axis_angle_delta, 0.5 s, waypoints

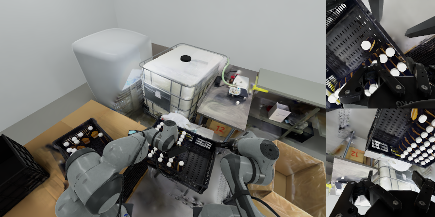R 349 -358 498, 50 2 -87, 1 100 2, 87. L 352 -49 278, -18 -9 -98, -42 91 -1, 60. Camera -44 22 1228, 68 1 -73, 4 -100 3

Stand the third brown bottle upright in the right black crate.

left position: -1.3 20.3 1.5; rotation: 0.54 -0.84 -0.04 3.4; gripper: 6.0
